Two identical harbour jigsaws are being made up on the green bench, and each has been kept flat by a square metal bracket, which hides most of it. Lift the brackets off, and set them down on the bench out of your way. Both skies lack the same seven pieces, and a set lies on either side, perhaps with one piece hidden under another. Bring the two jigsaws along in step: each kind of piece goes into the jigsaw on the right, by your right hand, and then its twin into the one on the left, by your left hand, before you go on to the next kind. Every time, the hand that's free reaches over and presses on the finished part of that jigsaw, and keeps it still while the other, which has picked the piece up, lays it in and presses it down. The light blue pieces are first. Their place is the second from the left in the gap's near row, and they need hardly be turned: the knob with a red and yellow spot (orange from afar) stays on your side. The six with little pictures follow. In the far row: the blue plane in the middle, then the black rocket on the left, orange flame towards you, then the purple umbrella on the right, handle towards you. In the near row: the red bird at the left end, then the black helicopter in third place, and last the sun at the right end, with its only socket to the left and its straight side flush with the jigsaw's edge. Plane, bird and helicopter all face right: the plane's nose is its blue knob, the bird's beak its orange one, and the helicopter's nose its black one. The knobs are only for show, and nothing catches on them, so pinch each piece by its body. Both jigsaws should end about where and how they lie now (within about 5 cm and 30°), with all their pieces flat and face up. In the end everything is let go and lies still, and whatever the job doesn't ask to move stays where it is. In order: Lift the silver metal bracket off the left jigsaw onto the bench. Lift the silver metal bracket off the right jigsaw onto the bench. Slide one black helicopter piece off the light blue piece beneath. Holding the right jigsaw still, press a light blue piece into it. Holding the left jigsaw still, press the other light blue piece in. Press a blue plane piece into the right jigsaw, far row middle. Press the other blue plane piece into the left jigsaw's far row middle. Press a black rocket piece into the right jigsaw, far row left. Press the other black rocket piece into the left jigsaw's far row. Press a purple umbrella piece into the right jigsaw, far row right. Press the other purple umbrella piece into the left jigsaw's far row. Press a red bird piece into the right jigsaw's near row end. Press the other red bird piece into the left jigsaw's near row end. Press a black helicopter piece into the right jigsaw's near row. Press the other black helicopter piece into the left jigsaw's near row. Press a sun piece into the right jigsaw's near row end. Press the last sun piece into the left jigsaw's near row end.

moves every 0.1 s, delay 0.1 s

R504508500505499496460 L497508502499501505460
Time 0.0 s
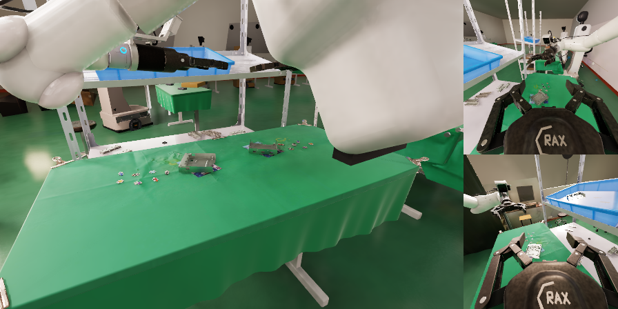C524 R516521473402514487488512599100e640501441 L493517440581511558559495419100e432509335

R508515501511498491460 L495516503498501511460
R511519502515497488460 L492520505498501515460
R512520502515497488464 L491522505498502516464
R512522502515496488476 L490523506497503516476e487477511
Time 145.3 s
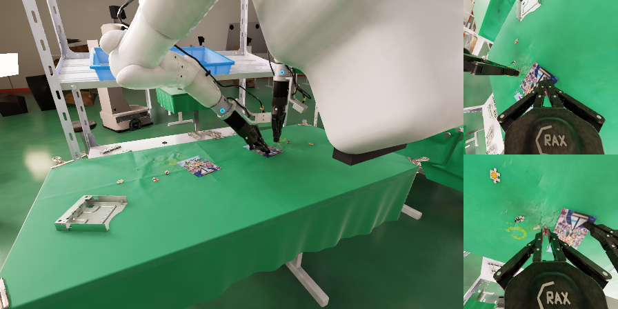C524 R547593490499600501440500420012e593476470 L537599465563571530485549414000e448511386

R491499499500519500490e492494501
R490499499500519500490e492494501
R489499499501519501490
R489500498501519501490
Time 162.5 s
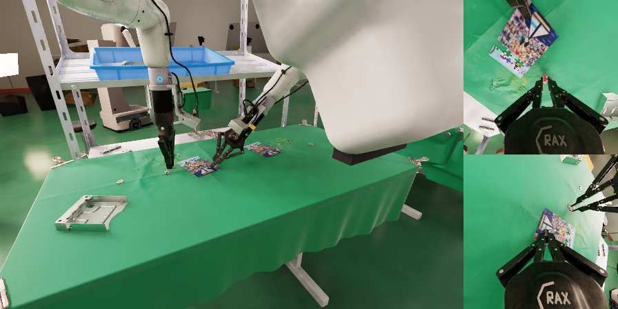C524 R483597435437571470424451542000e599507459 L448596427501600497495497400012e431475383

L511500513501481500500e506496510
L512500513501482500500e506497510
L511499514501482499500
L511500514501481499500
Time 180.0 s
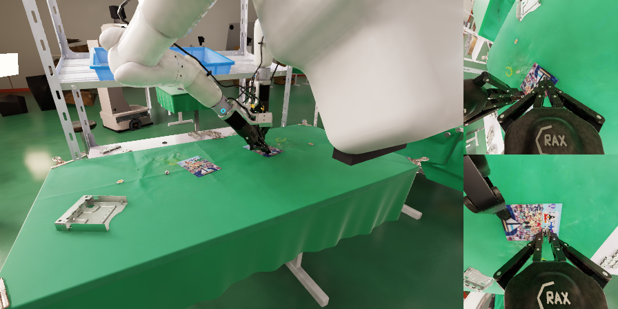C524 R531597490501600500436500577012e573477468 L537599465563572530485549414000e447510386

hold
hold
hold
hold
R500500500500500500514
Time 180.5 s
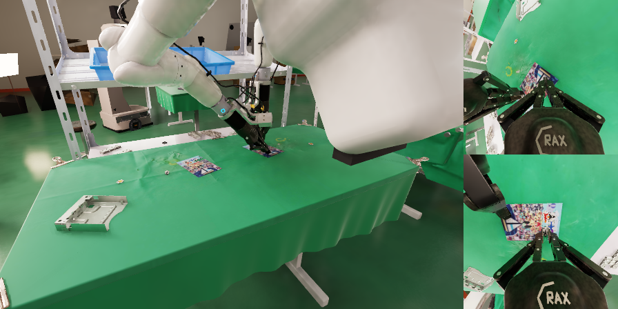C524 R531597490501600500436500577012e573477468 L537599465563572530485549414000e447510386

R500499500500500500506
R500500500
hold
R500501500500500500481
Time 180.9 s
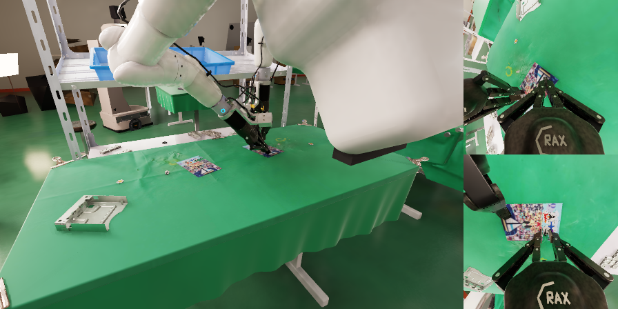C524 R531597490501600500436500577018e573477468 L537599465563572530485549414000e447510386

R500501500500500500482
R500502500500500500490
R500502500
R500503500 L500501500
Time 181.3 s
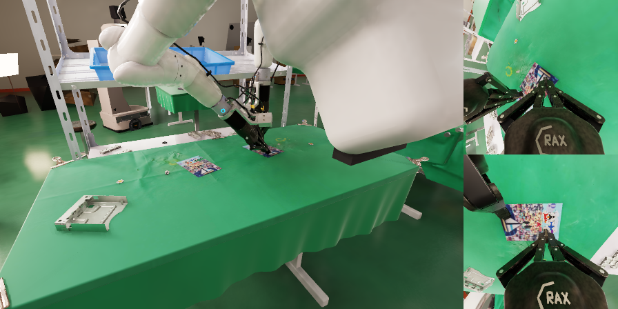C524 R531597490501600500436500577000e573478468 L537599465563572530485549414000e447510386

R500502500
hold
hold
hold
R500500500
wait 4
R500492500 L500493500
R500485500 L500485500
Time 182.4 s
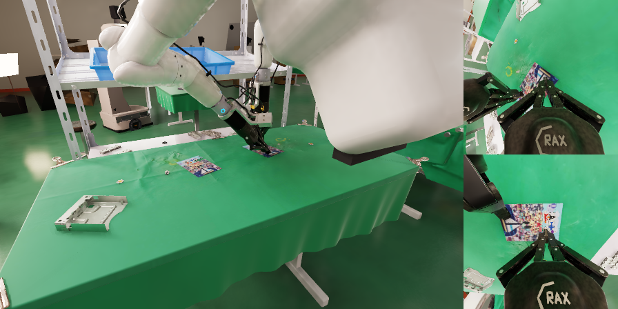C524 R531598490501600500436500577000e573478468 L537599465563572530485549414000e447509386

R494481493499499502500 L489478496501503502500
R488482486498498504500 L479474494503505505500
R488485485498497504500 L476476494503504505500
R488486486498497505500 L474478493503504506526
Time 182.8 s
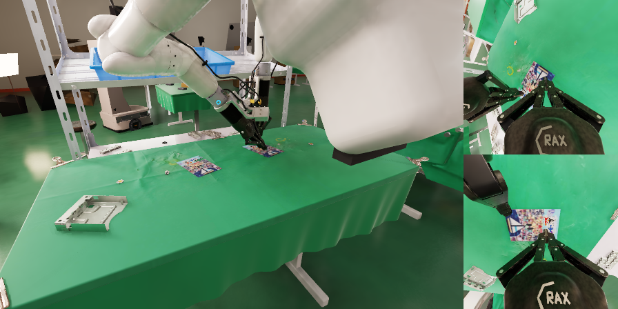C524 R528592487498600499434499575000e576475469 L531593461561574528479549415000e442503386

R487486483498496505500 L471480491502505506526
R490489488498498504500 L478483495502504505521
R487493487498497505500 L479488495502504505506
R485495484498495506500 L476492491502507507500
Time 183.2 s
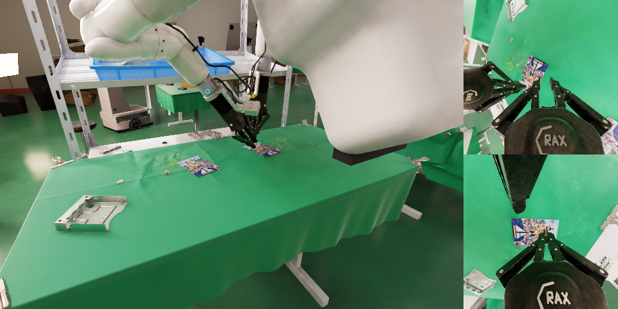C524 R524588481491600496431497573000e579473469 L521588458556579526470548418025e437496384

R483498479497494508500 L469497488501509509500
R484500479497495508500 L470499489502509509500
R485501480497495508500 L470500489502509509500
R483501480497494508500 L470501488502509509500
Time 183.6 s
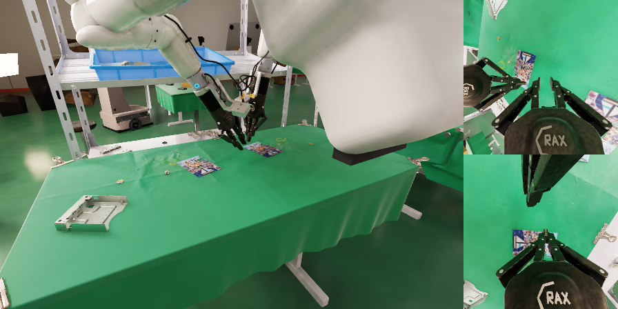C524 R517588473481598492426492567000e585476470 L508588452548585521454545423026e435490384

R484502480497494509500 L470500489501509509500
R483502479497494509500 L470501489501509509500
R484502480497495508500 L470500490501509509500
R483501480498495508500 L470501489501510509500
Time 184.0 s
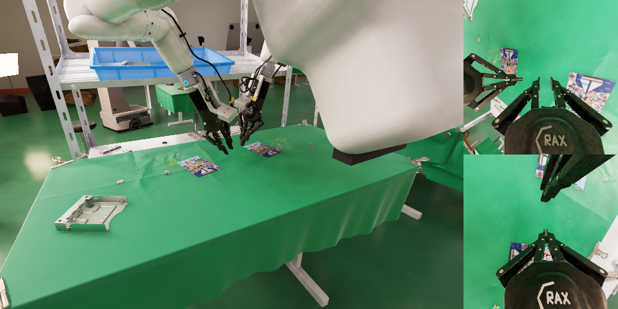C524 R510590465471595486422485561000e590480469 L495590447539591516439538431026e433486383

R484501480498495509500 L470501489501510509500e497495497
R484502481498495509500 L470501489501509509500e497496497
R485502481498495509500 L471501490501510508500
R483502479498495509500 L471501489500511508500
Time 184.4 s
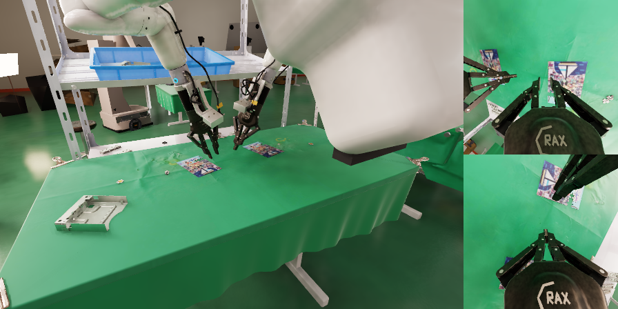C524 R503591458460590481420476555000e594486468 L482592441528595511425529441026e432484382

R484502480499495509500 L470501489500510508500
R483501480499495509500 L471501489500510508500
R484502481499495509500 L470502489499510509500
R484502481498496509500 L470502489499510509500
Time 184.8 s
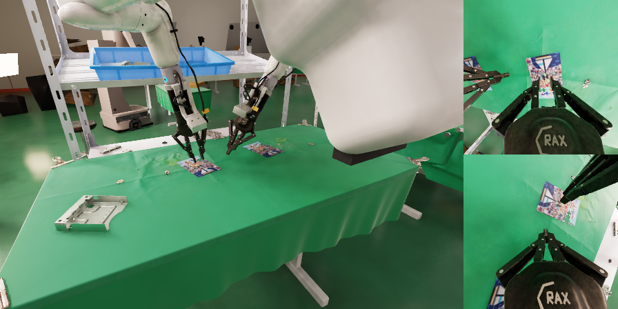C524 R496592450450584477420466549000e598493466 L468594436517598507414518452026e431481381

R484502480498496509500 L472501490499511508500
R484501482499496509500 L472501490499511507500
R490500489499498505500 L483500495500506504500
R492501491499499504500 L486500496500504503500
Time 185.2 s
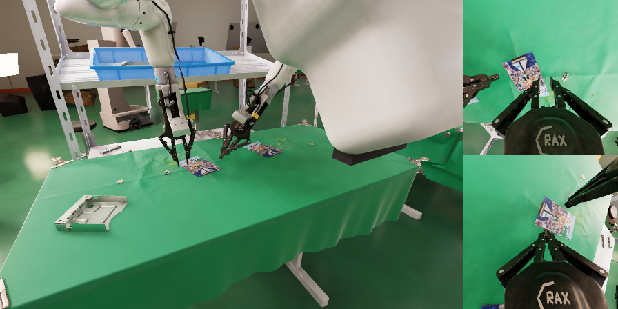C524 R490593442442577472422457545000e600499463 L457595431507600503407507465026e431479381

R489501490500498505500 L486501495499506504500
R491503488500498504500 L484501495499506504500e500492502
R493501493500499503500 L491499499500504502500e500491502
R494500495 L495498502500502501500
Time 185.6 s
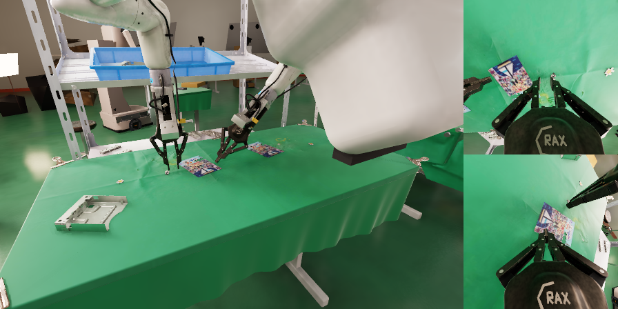C524 R487595438439574471423453543000e601503461 L450597428501600500404501471026e430478381

R495501494500499501500 L496500501500502501500
R495500494500499502500 L497501500
R496501495 L497501500501502500500
R497501497 L497502500500502500500
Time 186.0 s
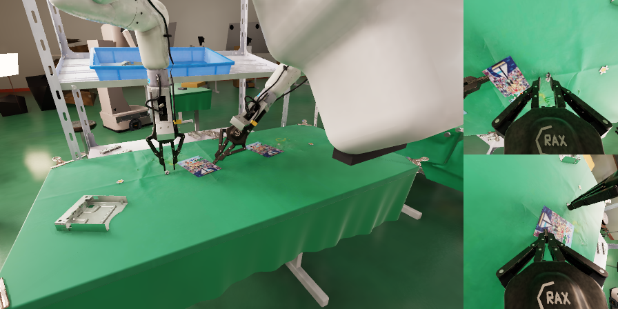C524 R485595436437572471424451543000e601505460 L446597427499600500404499473026e430477381

R496501497500499501500 L497502499
R497501495 L498501500500502500500
R497500497
R498499499 L502499502
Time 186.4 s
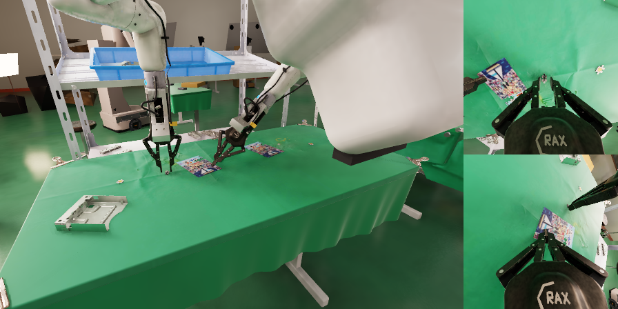C524 R484596435437572470424451542000e600506459 L444598426498600499403498475026e430478380

L503499502
L503499502
L504499502
L503499502
L502499502
